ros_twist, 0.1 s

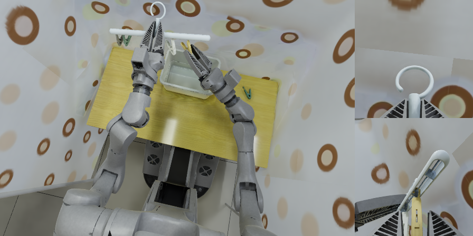R 595 50 412, 48 78 40, 87 -34 -37, 31. L 635 180 467, 100 3 1, 3 -99 12, 14. Camera 177 7 1087, 22 5 -97, 21 -98 0

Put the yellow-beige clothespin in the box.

right_twist: {linear: {x: 0.000, y: 0.000, z: 0.000}, angular: {x: 0.06, y: 0.00, z: -0.05}}
right_gripper: {position: 0.026}
left_twist: {linear: {x: 0.000, y: 0.000, z: 0.000}, angular: {x: 0.00, y: 0.00, z: 0.00}}
left_gripper: {position: 0.000}
